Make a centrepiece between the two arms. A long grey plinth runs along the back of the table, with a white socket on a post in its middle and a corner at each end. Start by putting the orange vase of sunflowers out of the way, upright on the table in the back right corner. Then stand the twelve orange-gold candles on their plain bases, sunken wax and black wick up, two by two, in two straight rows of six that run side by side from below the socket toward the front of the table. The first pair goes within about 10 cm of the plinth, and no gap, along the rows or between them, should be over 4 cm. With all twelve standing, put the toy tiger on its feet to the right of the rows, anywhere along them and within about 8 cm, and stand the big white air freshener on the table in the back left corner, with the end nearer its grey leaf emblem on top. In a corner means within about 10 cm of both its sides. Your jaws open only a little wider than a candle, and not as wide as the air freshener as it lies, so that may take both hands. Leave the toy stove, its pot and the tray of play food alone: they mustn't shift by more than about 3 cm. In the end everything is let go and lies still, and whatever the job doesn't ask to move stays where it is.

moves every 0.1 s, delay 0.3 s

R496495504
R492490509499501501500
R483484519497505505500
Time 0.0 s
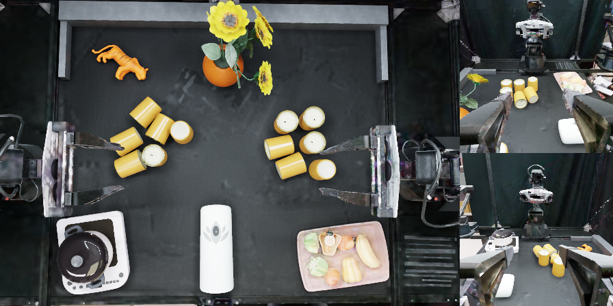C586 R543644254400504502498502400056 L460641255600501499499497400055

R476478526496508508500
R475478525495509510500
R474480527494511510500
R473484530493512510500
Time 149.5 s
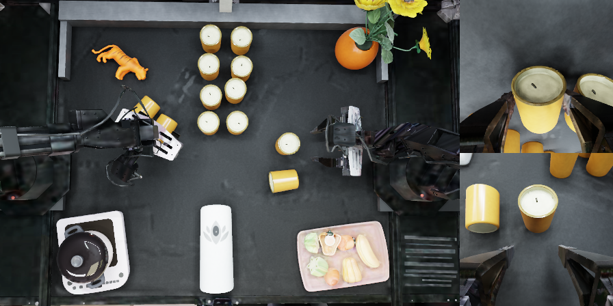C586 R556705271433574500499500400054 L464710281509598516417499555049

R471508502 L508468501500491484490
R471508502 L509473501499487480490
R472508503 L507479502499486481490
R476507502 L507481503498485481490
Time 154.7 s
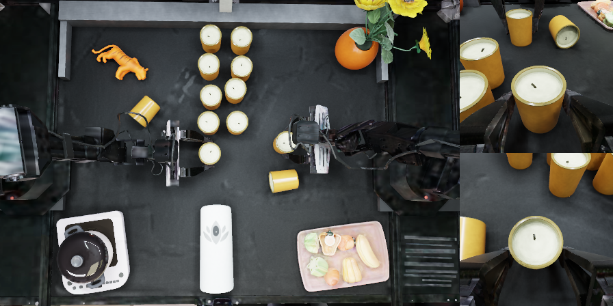C586 R539709272433575500499499400049 L496705265596528498498499400049

L502498504
L502498504
L502499504
L502498504
L502499504
L502498504
L502498504
L502498504
L502498504
L502498503501500500514
L501499504500499500507
L502498504500499499506
L502495504
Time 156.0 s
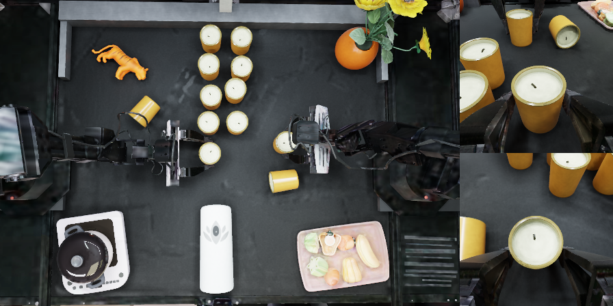C586 R539709272433575500499499400049 L496705265596528498498500400049

L502495503
L503495503
R500492500 L498480503
R500483500 L494465503
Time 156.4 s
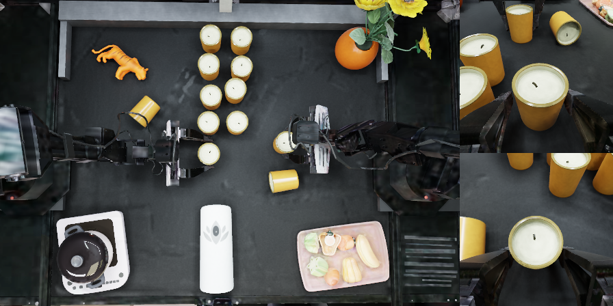C586 R539709272433575500499499400049 L495706265596530498498500400054

R494470500504501504490 L493462504508502499500
R485460500508502510490 L493470504515503501500
R486469498506501509490 L495481505513502500500
R476479495502502506490 L495485505512502500500
R466487496501503503490 L495486504513503501500
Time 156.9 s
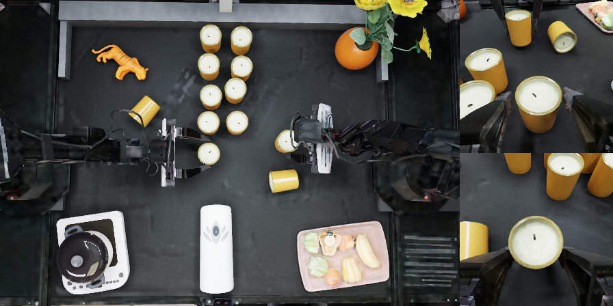C586 R539703273432573504496502400049 L493698265595531498496507400054

R462489494500503502490 L496486505514503501500
R461494492499503500490 L495486506515503501500
R459497492498504499490 L493487507517503502500
R466496493498504500490 L494489507513502502500
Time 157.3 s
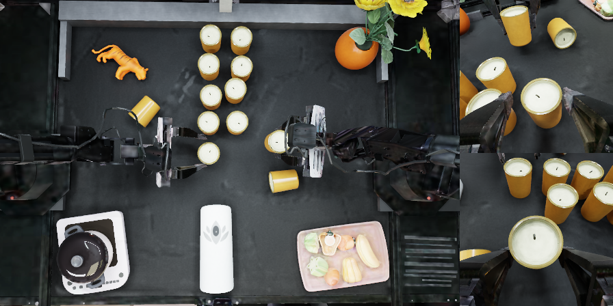C586 R530698271430571508494505400049 L491695266594534499491522403054

R467500493498504499490 L493489509514502503500
R465502494497505498490 L491489510517503504500
R470510494496504496490 L489490512520504505500
R477515494496504494490 L488492512520504506500
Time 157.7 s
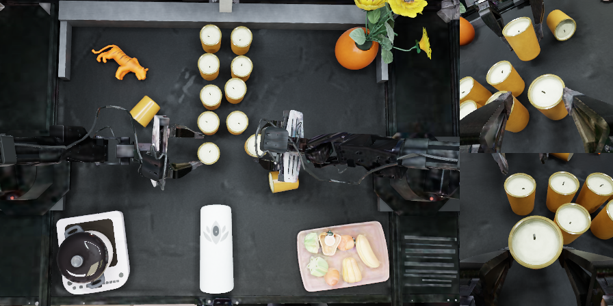C586 R518700270433573510490503401049 L489694267592539502485539409054

R486516496497502496490 L488493513519504506500
R491513497 L488494513519504507500
R494508498 L488495513519505508500
R494503499 L488496513518505508500
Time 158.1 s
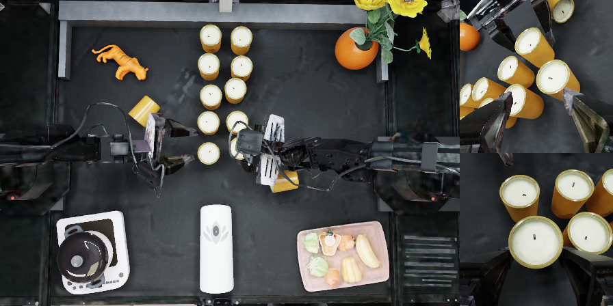C586 R511707268440579510485501401049 L485692269588546506475558423054

R497502500 L488495513518506508500
L488495513518506508500
L487496513517507509500
R501501501 L487497513516507510500
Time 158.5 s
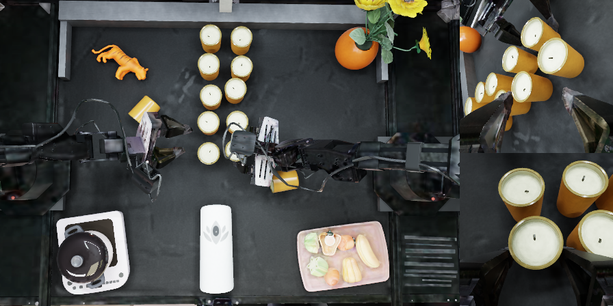C586 R510709267439579508486499401049 L480692273583555511461571441054

L488496514517507510500
R502501501 L489495514517508510500
L490494514516508509500
R501501501 L491493514516509509500
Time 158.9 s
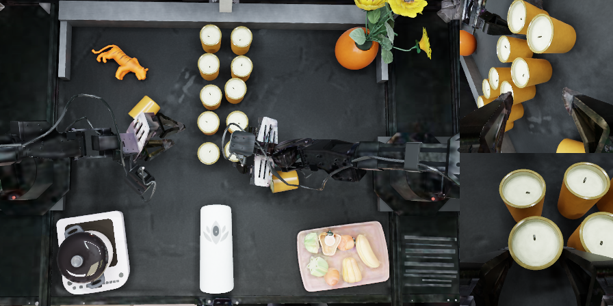C586 R509709267439578508487500401049 L474693276576563515445574462054

L492492514515510510500
L492492514515510511500
R502501501 L492492514513511511500
R502501501 L492492514511510511500
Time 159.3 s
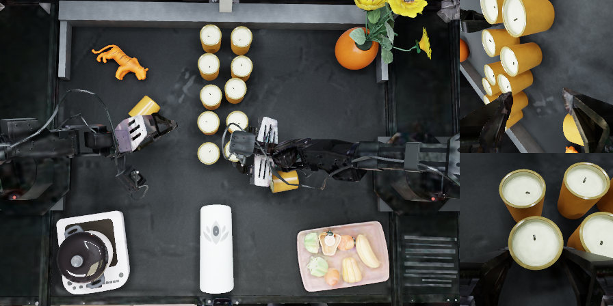C586 R509709267438578508486500401049 L469694279568571519431570484054

R502501501 L491493514508508510500
L492492514509509511500
R502501501 L491493514509510512500
L491493514510511512500
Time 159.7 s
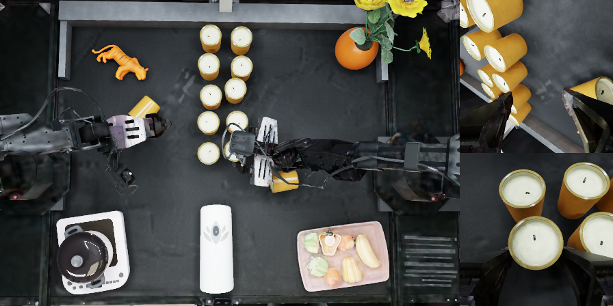C586 R509709267438578508487500401049 L464693283558578521419558507054

L491493515509511513500
R502501501 L491494515508512513500
R502501501 L491496514507512514500
R502501501 L491497514506512514500
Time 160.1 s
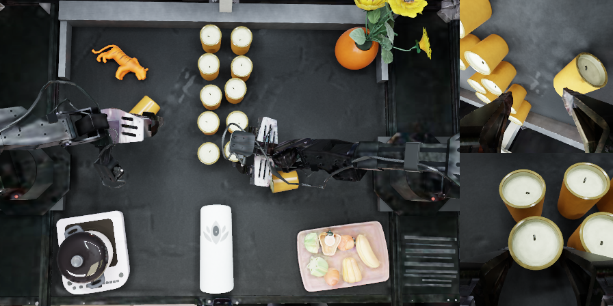C586 R509709267438578508487500401049 L459693286547586522413541526054

L492500513504513515500
R502501501 L493501513503512515500
R502500501 L497500510501507510500
R502501501 L498501508500507509500
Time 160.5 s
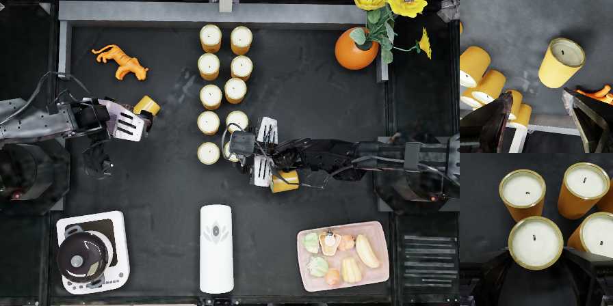C586 R509709267438578508487500401049 L455693289534592521413522544054

L499502508500508509500
R502501501 L499503508500507509500
L501504507500508509500
L502504506499509509500
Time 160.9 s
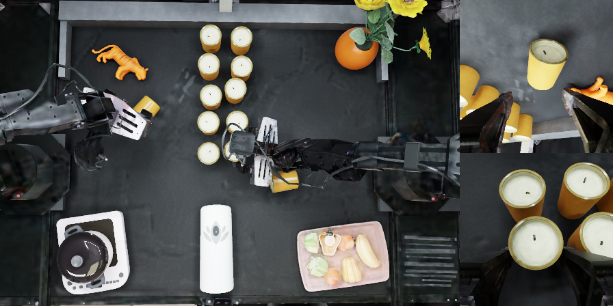C586 R509709267438578508487500401049 L453695291522596517417510554054

L502504505499509509500
R502501501 L502502505500505505500
L504499505
R502501501 L504497505
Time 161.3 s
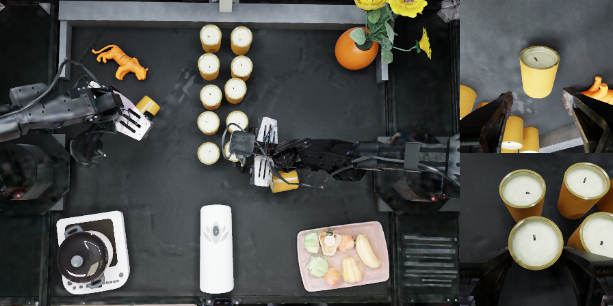C586 R509709267438578508487500401049 L452697292512598514423501563054

R502501501 L504497504
R502501501 L504497504
R502501501 L504496505
R502501501 L504497504
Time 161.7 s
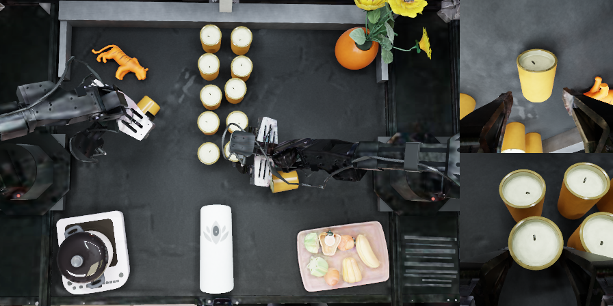C586 R509709267438578508487500401049 L452698292510599513424499565054

R502501501 L504496505
R502501501 L504497504
R502501501500501500514 L504497504
R502501501500501500507 L504497504
R502500501500501500506 L504497504
R501498500 L503497504
R501497501 L503497503
R501497501 L502498503
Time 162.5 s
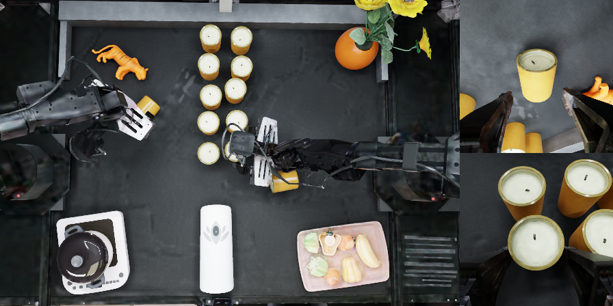C586 R510710268439579508486500401054 L452698292511599514424499565054

R506492500 L502505504
R511486499 L502513503
R519478497501500499500 L502519504
R525472497502499498500 L499523503
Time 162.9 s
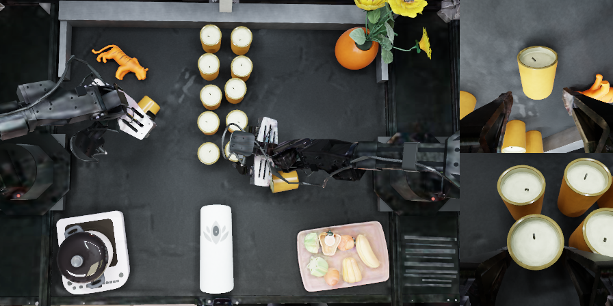C586 R510711268440579508486500401054 L453698292511598514424499565054

R528472495503499492500 L498523502
R529475493504499487500 L497522502
R530478493505497484500 L497518502
R527477494506495483500 L497515502
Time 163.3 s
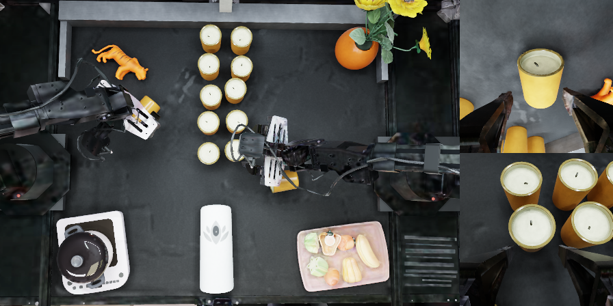C586 R517704268444582511488506401054 L454704293512598514425499566054

R525477495504495483500 L496510501
R524478495502495483500 L496505501
R523479496500496483500 L496503501
R523480496498496483500 L496502501
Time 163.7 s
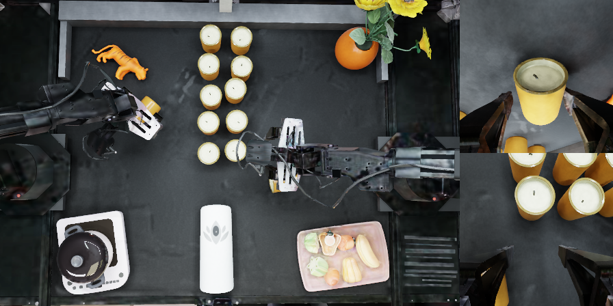C586 R529700266464592514496514401054 L455709294512598514425499566054

R522483495497496483500 L496502501
R519485497496497485500 L496502501
R513489499497498490500 L496502501
R509494500497499490500 L496502500
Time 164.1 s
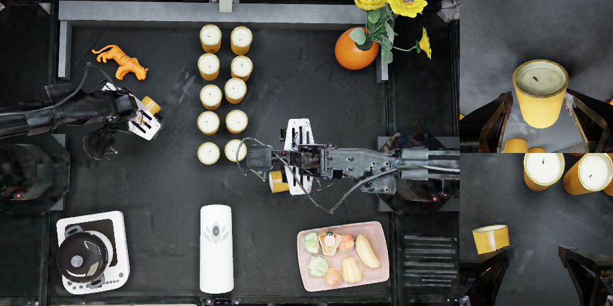C586 R538695264487599511506512401054 L455709294512598514425499566054

R508497500496499490500 L496502500
R508499501496499489500 L496502500
R505499502498500493500 L496502500
R501500502498500494500 L497501501
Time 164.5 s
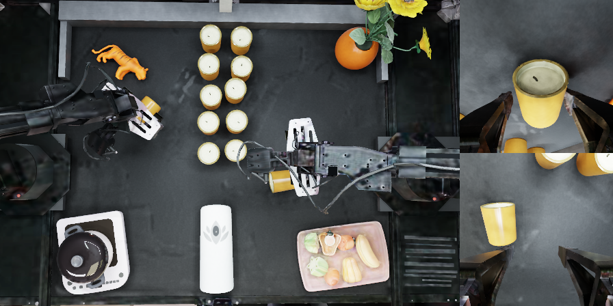C586 R543694263501600506512506401054 L455709294512598514425499566054

R499502501497500493500 L497501500
R500503502496500491500 L496502501
R500502502497500492500 L497501501
R499499502498500496500 L497501501499499501460
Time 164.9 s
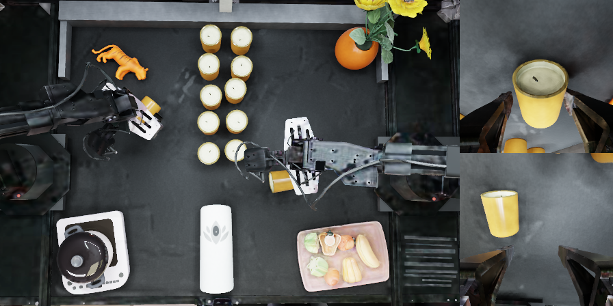C586 R545695263512599503514501401054 L455709294512598514425499566054

R497496502 L496502501499499501460
R498495502 L497502501499499501460
R498495502 L497501501500499501460
R498496502 L496501500500499501460
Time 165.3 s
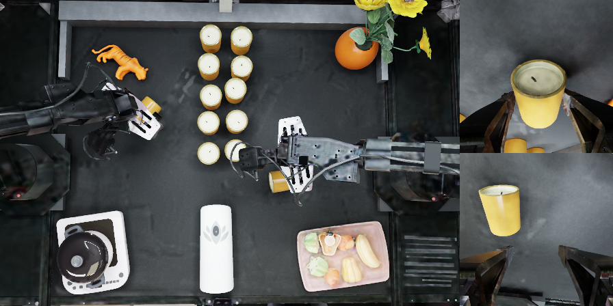C586 R545697263520598500515497401054 L455709294512598514424500566049

R498496502 L496502500
R498496502 L497501501
R498495502 L497501500
R498495502 L498501500
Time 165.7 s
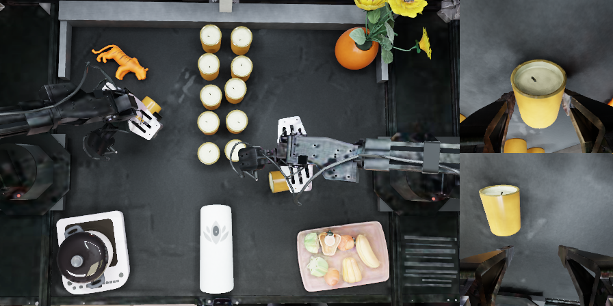C586 R545697263521598499514496401054 L454709294512598514425499566049

R498496501 L497501500
R498496501 L497501500
R498496501 L498501500
R498496501 L497501500
R498496501 L497501500
R498496501 L497502500
R499496501 L498501500
R499496501 L498501500
R499496501 L496502500
R499496501 L498501500
R499496501 L498501500
R499496501 L498501500
R499496501 L497502500
R498496501 L497502500
R498496501 L497502500
R499496501 L497502500
R499496501 L498501500
R498496501 L498501500
R498496501 L497502500
R499496501 L497501500
R499496501 L498501500
R498496501 L498489500
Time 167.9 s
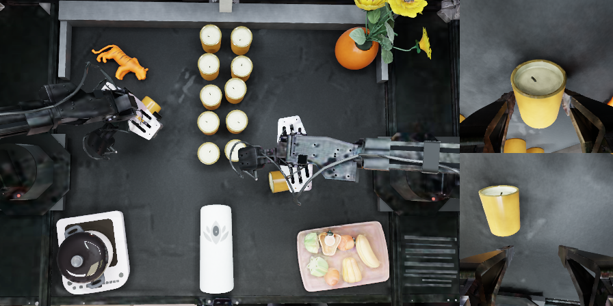C586 R545697263520598499514496401054 L454709294511598514424499565049

R498496501 L498476500
R499496501 L500469501500495494490
R499496501 L504467502502491488490
R498496501 L505471503502487484490
R499496502 L502476501502485483490
R498496501 L502478501501484482490
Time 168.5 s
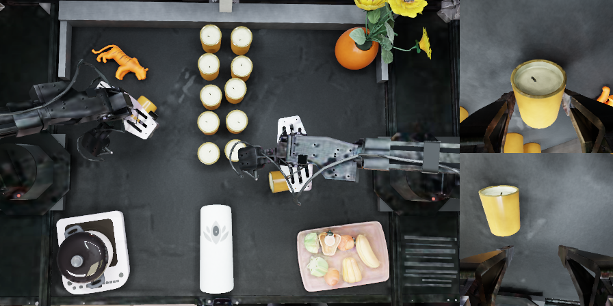C586 R545697263520598499514496401054 L453702293514598515421502561049

R498496501 L503478501500484481490
R499496501 L504478500500485481490
R498496501 L504478500499485481490
R499496501 L505479498498486481490
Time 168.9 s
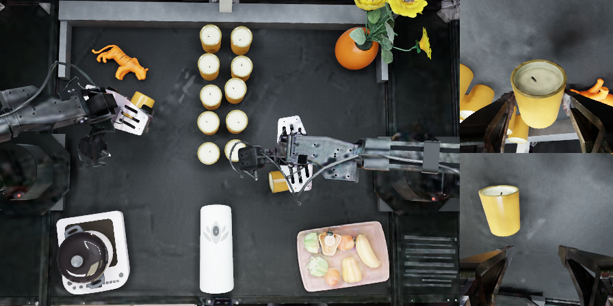C586 R545697263520598499514496401054 L454695293530593520413518546049

R499496501 L506479497497487480490
R499496501 L508479494496488480490
R499496502 L510479492495488480490
R499496501 L513483488493489480490
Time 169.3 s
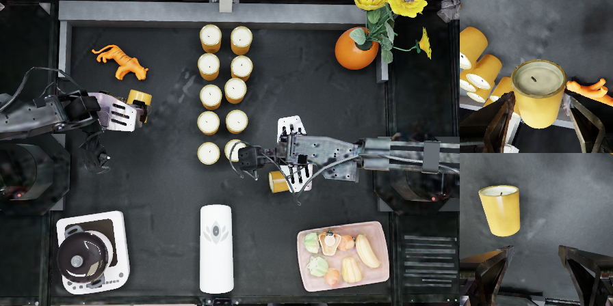C586 R545697263520598499514496401054 L455688292546585525412538529049

R499496501 L516486483491490480490
R499496501 L519488480489491481490
R499496501 L520491479488492482490
R499496501 L520493478486492483490
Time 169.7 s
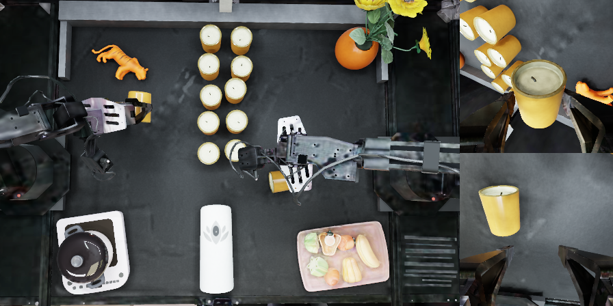C586 R545697263520598499514496401054 L458683289560575527420559512049

R499496501 L521494478485492484490
R499496501 L521496477483492485490
R498496501 L521497477483493485490
R498496501 L521497477482493486490
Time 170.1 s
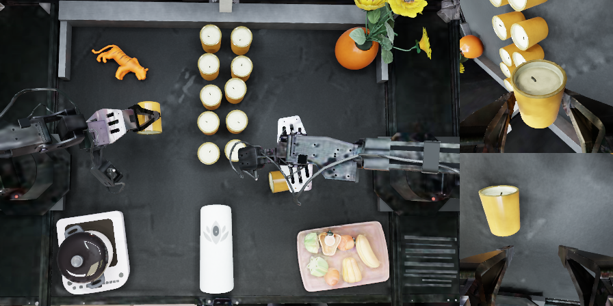C586 R545697263521598499514496401054 L465681282572566523434575493049

R499498501 L520497478481494487490
R499498500 L520498478481495488490
L520498478482497488490
L520499477482497489490
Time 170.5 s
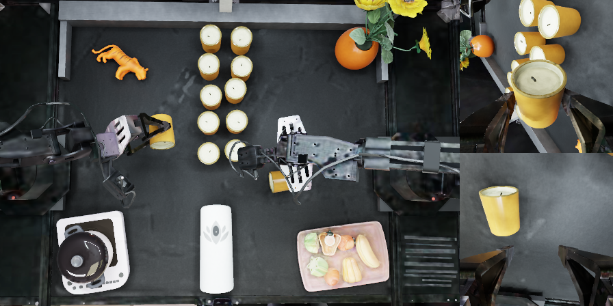C586 R545696263520598499514496401054 L472680274580558518449580469049

L520498477482497489490
R499498500 L520498477481496490490
L521498477480495490490
L522498477479495490490
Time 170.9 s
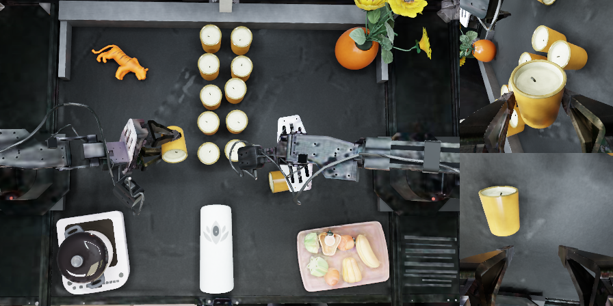C586 R545696263520598499514497401054 L478681267585551510461576447049

L523496478479495489490
L523498478479495490490
L522499478479495491490
L521502479479495492490
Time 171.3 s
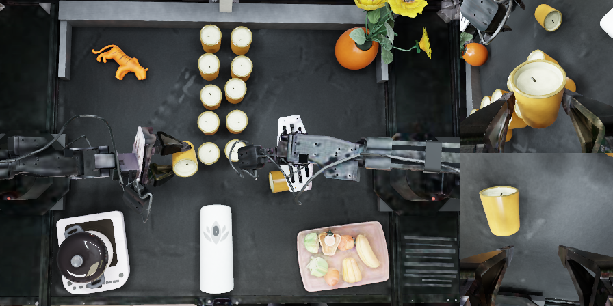C586 R545696263520598499514497401054 L484683260589545504472563427049

L521504480479495492490
L518509483478495493490
L516512485478494494490
L513515488479493495490
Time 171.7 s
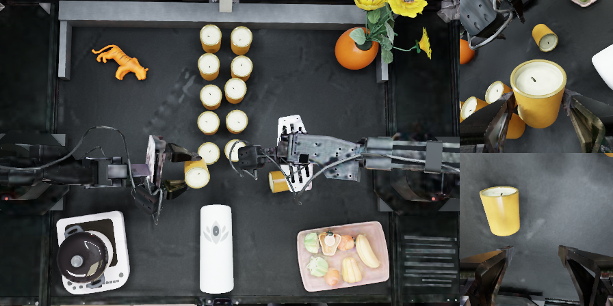C586 R545696263519598499514497401054 L489686253592540500482543411049

L511516489480493495490
L510518491480493496490
L509516492482494496490
L507510495488496496490
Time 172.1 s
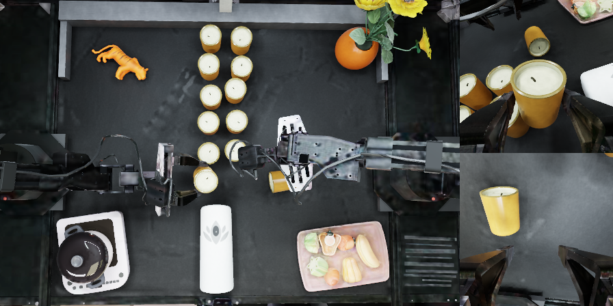C586 R545696263519598499514497401054 L493694250593537499492517402049

L506507495495498496490
L505505496498500497490
L505505496499501497490
L505502497500501496490
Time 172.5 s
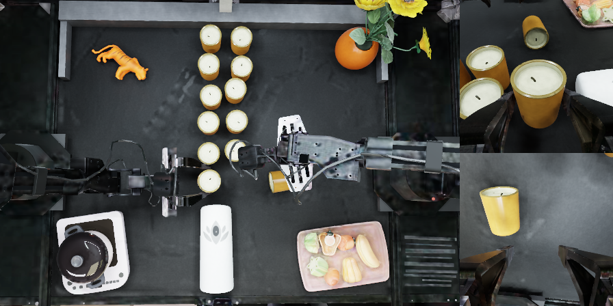C586 R545696263519598499514497401054 L494701249593536500499501400049

L504498497500501496490
L504498498500500497490
L505499498500500497490
L504500498500500497490
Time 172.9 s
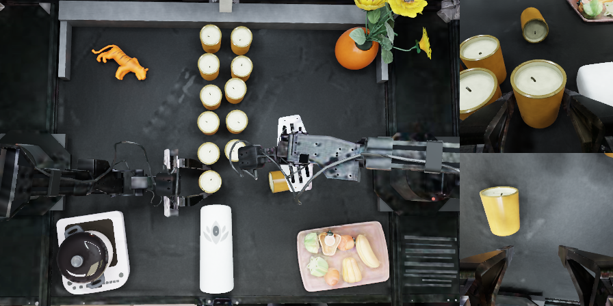C586 R545696263519598499514497401054 L494705248593536499499501400049

L504500497500501497490
L503500497
L502499497
L501499498
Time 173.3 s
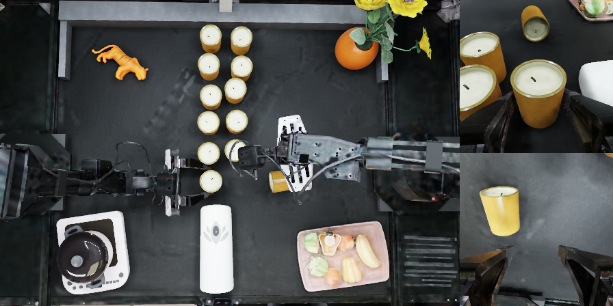C586 R545696263519598499514497401054 L495706249594534499499501400049

L500499498
L500499497
L500499497
L500500497
